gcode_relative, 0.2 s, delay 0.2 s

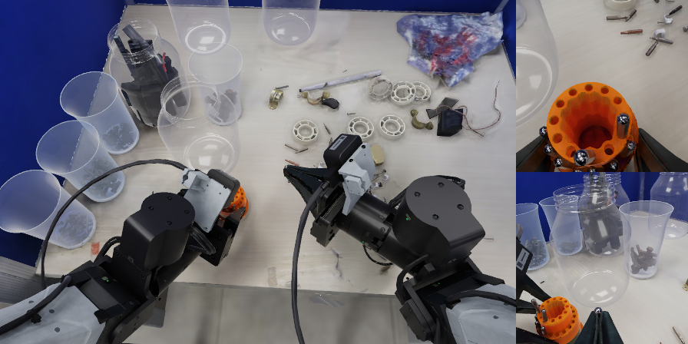R 259 -26 137, 59 79 -17, 79 -61 -8, 3. L 246 77 43, 72 -39 -57, -49 -87 -1, 53. Camera 51 4 564, 44 4 -90, 5 -100 -2

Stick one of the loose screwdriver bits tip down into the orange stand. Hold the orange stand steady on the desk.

T1 G91 G1 X1.3 Y7.5 Z-1.3 A-0.1 B0.4 C0.2 S0.0
T2 G91 G1 X-0.1 Y0.3 Z0.0 A0.0 B0.0 C0.0 S42.5
